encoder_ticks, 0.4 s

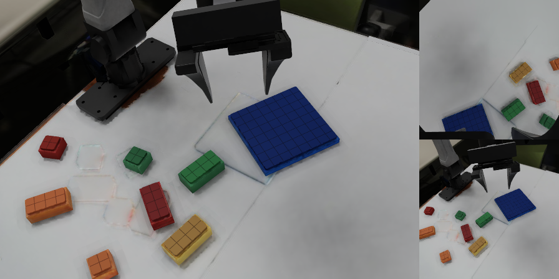R joints -5 85 81 -65 17 41, 297 -46 187, 32 -32 -89, -74 -67 -3, 64. Camera 557 -349 605, -45 42 -79, 78 61 -12
1997,3010,2968,1303,2242,2511,64

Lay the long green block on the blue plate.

1915,3060,2951,1226,2201,2686,64
